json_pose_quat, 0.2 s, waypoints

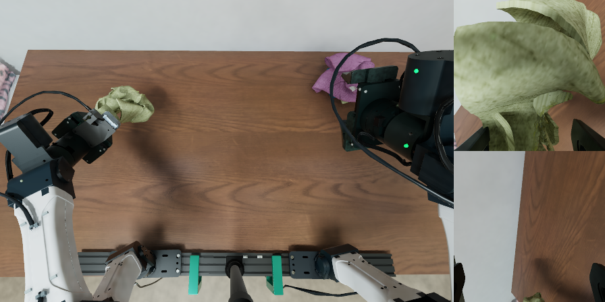R 308 -191 394, 73 10 -68, -67 -12 -73, 90. L 332 339 234, 80 -13 -58, -53 -61 -59, 55. Camera 65 34 792, 34 -1 -94, 1 -100 1
{"right": {"position": [0.308, -0.191, 0.394], "rotation": [0.298, -0.700, 0.591, -0.267], "gripper": 0.090}, "left": {"position": [0.332, 0.339, 0.234], "rotation": [0.144, -0.786, 0.416, -0.435], "gripper": 0.055}}

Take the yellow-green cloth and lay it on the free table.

{"right": {"position": [0.310, -0.193, 0.395], "rotation": [0.298, -0.699, 0.592, -0.270]}, "left": {"position": [0.322, 0.415, 0.222], "rotation": [0.248, -0.772, 0.444, -0.382], "gripper": 0.015}}
